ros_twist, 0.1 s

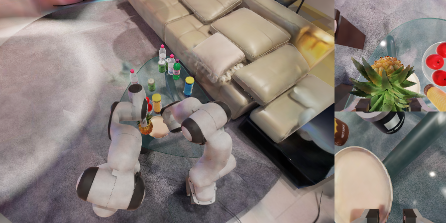R 357 -72 87, 15 35 -93, -35 -86 -38, 25. L 343 126 310, 0 0 -100, 98 19 0, 35. Camera -192 -14 1268, 51 -1 -86, -3 -100 0

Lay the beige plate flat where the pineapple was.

right_twist: {linear: {x: 0.006, y: 0.020, z: -0.052}, angular: {x: 0.00, y: 0.00, z: 0.00}}
right_gripper: {position: 0.026}
left_twist: {linear: {x: 0.000, y: 0.000, z: 0.000}, angular: {x: 0.00, y: 0.00, z: 0.00}}
left_gripper: {position: 0.025}
